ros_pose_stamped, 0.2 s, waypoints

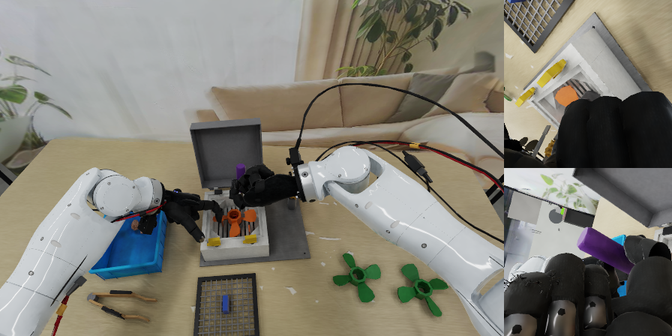R 500 31 222, 68 54 -50, 52 -83 -19, 18, tips -9 -118 221, -9 -153 193, -1 -115 125, 6 -114 112, 16 -123 108. L 430 138 116, -57 -54 -62, 82 -29 -49, 78, tips -42 95 208, -20 194 203, 0 121 121, 2 119 99, 18 123 95. Camera 87 -23 721, 68 5 -74, 1 -100 -5
right_pose: {position: {x: 0.5000, y: 0.0315, z: 0.2218}, orientation: {x: -0.844, y: -0.196, z: -0.451, w: 0.215}}
right_gripper: {position: 0.0176}
right_thumb: {thumb_x: -0.0095, thumb_y: -0.1180, thumb_z: 0.2206}
right_index: {index_x: -0.0093, index_y: -0.1532, index_z: 0.1928}
right_middle: {middle_x: -0.0013, middle_y: -0.1152, middle_z: 0.1248}
right_ring: {ring_x: 0.0061, ring_y: -0.1142, ring_z: 0.1116}
right_little: {little_x: 0.0155, little_y: -0.1232, little_z: 0.1085}
left_pose: {position: {x: 0.4299, y: 0.1377, z: 0.1159}, orientation: {x: 0.677, y: 0.593, z: -0.435, w: 0.017}}
left_gripper: {position: 0.0783}
left_thumb: {thumb_x: -0.0416, thumb_y: 0.0954, thumb_z: 0.2077}
left_index: {index_x: -0.0198, index_y: 0.1944, index_z: 0.2028}
left_middle: {middle_x: -0.0002, middle_y: 0.1214, middle_z: 0.1208}
left_ring: {ring_x: 0.0019, ring_y: 0.1186, ring_z: 0.0989}
left_little: {little_x: 0.0185, little_y: 0.1225, little_z: 0.0954}

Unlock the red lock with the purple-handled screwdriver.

right_pose: {position: {x: 0.5058, y: 0.0599, z: 0.2083}, orientation: {x: -0.771, y: -0.310, z: -0.514, w: 0.213}}
right_gripper: {position: 0.0000}
right_thumb: {thumb_x: -0.0096, thumb_y: -0.1182, thumb_z: 0.2205}
right_ring: {ring_x: 0.0061, ring_y: -0.1142, ring_z: 0.1115}
left_pose: {position: {x: 0.4299, y: 0.1377, z: 0.1159}, orientation: {x: 0.677, y: 0.594, z: -0.435, w: 0.016}}
left_gripper: {position: 0.0805}
left_thumb: {thumb_x: -0.0409, thumb_y: 0.0960, thumb_z: 0.2079}
left_index: {index_x: -0.0192, index_y: 0.1938, index_z: 0.2028}
